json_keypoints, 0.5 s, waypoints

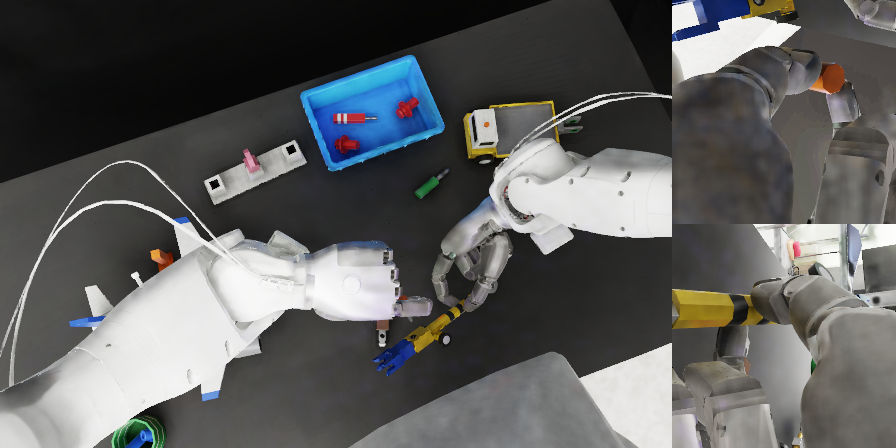R 259 -134 73, -87 39 -30, -44 -35 83, 11, tips -38 -89 191, -36 -107 192, -19 -80 96, 0 -82 92, 20 -87 81. L 286 -41 188, -17 -46 -87, -10 -87 48, 9, tips -38 92 190, -38 109 193, -17 78 100, 1 80 93, 21 83 84. Camera 256 60 998, 19 -7 -98, -35 -94 0
{"right": {"points": [364.1, -180.4, 109.3, 266.2, -128.6, 60.7, 252.7, -139.5, 86.1], "thumb": [-37.9, -89.5, 190.9], "index": [-35.8, -107.0, 191.7], "middle": [-19.2, -79.8, 96.3], "ring": [0.2, -82.1, 92.4], "little": [20.0, -87.4, 80.9]}, "left": {"points": [306.6, 14.0, 292.1, 284.8, -54.2, 194.7, 287.8, -28.7, 180.6], "thumb": [-38.2, 91.5, 190.3], "index": [-38.0, 109.3, 193.2], "middle": [-16.8, 78.4, 100.1], "ring": [1.1, 79.7, 92.8], "little": [20.9, 82.5, 84.4]}}

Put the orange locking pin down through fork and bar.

{"right": {"points": [364.1, -180.2, 109.6, 263.8, -130.5, 65.2, 255.0, -137.5, 81.7], "thumb": [-38.1, -89.1, 191.2], "index": [-35.7, -106.8, 191.5], "little": [20.0, -87.5, 80.8]}, "left": {"points": [300.1, 6.5, 230.0, 276.8, -52.2, 127.4, 280.1, -34.6, 118.6], "thumb": [-38.3, 91.3, 190.5], "index": [-38.0, 109.2, 193.1], "middle": [-16.7, 78.4, 100.2]}}
